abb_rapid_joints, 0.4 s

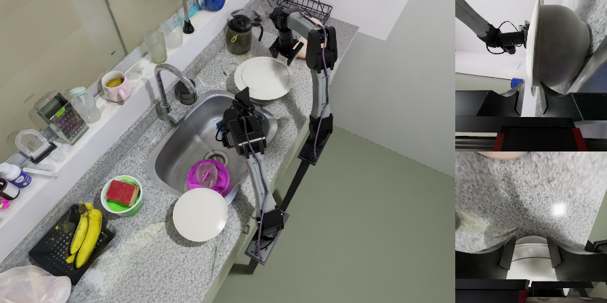R joints -39 119 105 -68 17 60, 311 -508 255, -9 -31 -95, -98 18 3, 72. L joints -41 146 78 84 58 76, 352 -239 261, -17 -97 15, -3 -14 -99, 34. Camera -17 549 1223, 26 -44 -86, -86 -52 0
T_ROB_R: MoveAbsJ [-39.0,119.3,105.0,-68.2,17.3,59.8], vmax, fine, tool0;
T_ROB_R: g_MoveTo 72.1;
T_ROB_L: MoveAbsJ [-40.7,145.9,77.9,84.0,58.2,76.0], vmax, fine, tool0;
T_ROB_L: g_MoveTo 33.9;

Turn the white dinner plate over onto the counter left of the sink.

T_ROB_R: MoveAbsJ [-38.2,118.2,104.9,-68.7,15.9,60.3], vmax, fine, tool0;
T_ROB_R: g_MoveTo 71.2;
T_ROB_L: g_MoveTo 34.0;
